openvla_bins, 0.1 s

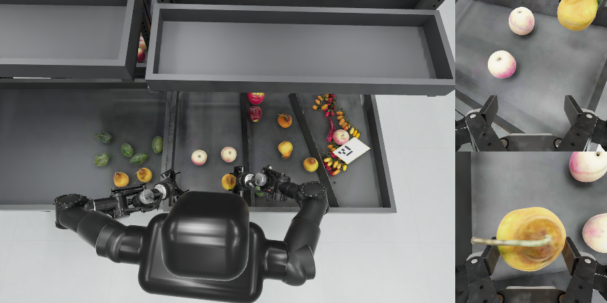R 16 150 1295, -51 13 85, 6 -98 19, 75. L -204 140 1232, 44 -15 89, 45 89 -7, 86. Camera 1406, 2 -31 -95

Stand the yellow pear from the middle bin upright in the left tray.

120 124 119 135 123 126 99 149 126 122 130 133 151 254
